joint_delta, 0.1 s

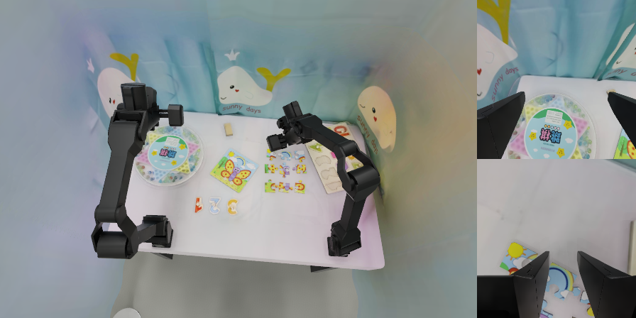R joints 23 112 79 -37 1 2, 401 -137 49, 31 12 -94, 36 -93 0, 29. L joints 1 69 75 -44 -1 0, 351 316 299, 78 3 -62, 2 -100 -1, 86. Camera -149 42 953, 46 1 -89, 5 -100 1

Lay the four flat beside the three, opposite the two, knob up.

R388460437523496489499
